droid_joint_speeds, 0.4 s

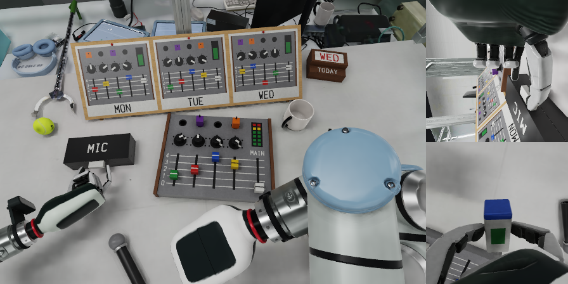R joints 18 -38 129 -254 -118 -160, 147 4 210, 0 0 -100, -26 97 0, 31, tips 27 106 205, 30 150 206, 11 102 144, -14 105 142, -31 108 141. L joints -18 -75 -117 -19 82 213, 468 354 74, 97 -2 -23, -2 -100 0, 68, tips -34 83 217, -37 165 216, -14 98 148, 10 103 143, 26 109 141. Camera 157 -4 779, 46 -5 -89, -12 -99 0

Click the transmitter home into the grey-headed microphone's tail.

[0.00, 0.00, 0.00, 0.00, 0.00, 0.00, 1.00, 0.000, 0.000, 0.000, 0.000, 0.000, 0.000, 0.000, 0.000, 0.000, 0.000, 0.000, 0.000, 0.000, 0.000, 0.000, 0.06, 0.11, -0.15, 0.03, -0.05, 0.03, 0.30, 0.000, 0.000, 0.000, 0.000, 0.000, 0.000, 0.000, 0.000, 0.000, 0.000, 0.000, 0.000, 0.000, 0.000, 0.000]
